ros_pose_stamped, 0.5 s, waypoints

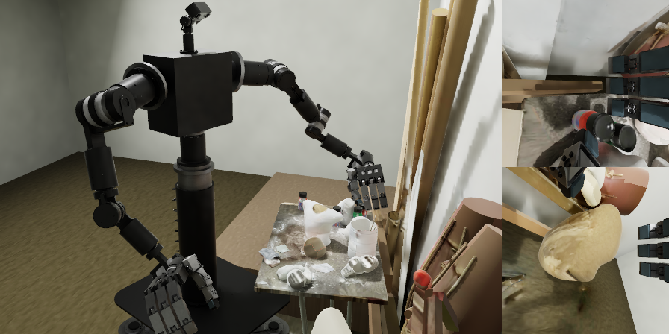R 524 -481 95, 62 16 -77, -17 98 8, 114, tips -112 -40 144, -161 -173 131, -137 -196 130, -110 -215 123. L 502 480 73, 10 11 -99, 93 -36 6, 41, tips -111 63 133, -108 112 132, -84 130 132, -60 149 125. Base. Head 28 52. Camera 1299 -1173 895, -61 71 -34, 76 65 0
right_pose: {position: {x: 0.5240, y: -0.4807, z: 0.0955}, orientation: {x: -0.065, y: 0.938, z: 0.064, w: 0.335}}
right_gripper: {position: 0.1140}
right_thumb: {thumb_x: -0.1118, thumb_y: -0.0402, thumb_z: 0.1442}
right_index: {index_x: -0.1609, index_y: -0.1729, index_z: 0.1309}
right_middle: {middle_x: -0.1366, middle_y: -0.1961, middle_z: 0.1305}
right_ring: {ring_x: -0.1101, ring_y: -0.2152, ring_z: 0.1226}
left_pose: {position: {x: 0.5019, y: 0.4799, z: 0.0733}, orientation: {x: -0.821, y: -0.567, z: -0.072, w: 0.015}}
left_gripper: {position: 0.0415}
left_thumb: {thumb_x: -0.1114, thumb_y: 0.0634, thumb_z: 0.1326}
left_index: {index_x: -0.1082, index_y: 0.1123, index_z: 0.1323}
left_middle: {middle_x: -0.0836, middle_y: 0.1305, middle_z: 0.1318}
left_ring: {ring_x: -0.0603, ring_y: 0.1493, ring_z: 0.1246}
base: {forward: 0.0000, left: 0.0000, turn_left: 0.000}
head: {pan: 0.490, tilt: 0.906}

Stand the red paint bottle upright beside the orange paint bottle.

right_pose: {position: {x: 0.5241, y: -0.4806, z: 0.0955}, orientation: {x: -0.065, y: 0.938, z: 0.063, w: 0.335}}
right_index: {index_x: -0.1608, index_y: -0.1728, index_z: 0.1310}
right_ring: {ring_x: -0.1102, ring_y: -0.2155, ring_z: 0.1225}
left_pose: {position: {x: 0.5027, y: 0.4796, z: 0.0721}, orientation: {x: -0.820, y: -0.567, z: -0.072, w: 0.015}}
left_gripper: {position: 0.0276}
left_thumb: {thumb_x: -0.1113, thumb_y: 0.0642, thumb_z: 0.1320}
left_index: {index_x: -0.1051, index_y: 0.1083, index_z: 0.1305}
left_middle: {middle_x: -0.0743, middle_y: 0.1177, middle_z: 0.1264}
left_ring: {ring_x: -0.0518, ring_y: 0.1366, ring_z: 0.1196}
base: {forward: 0.0000, left: 0.0000, turn_left: -0.001}
head: {pan: 0.488, tilt: 0.906}
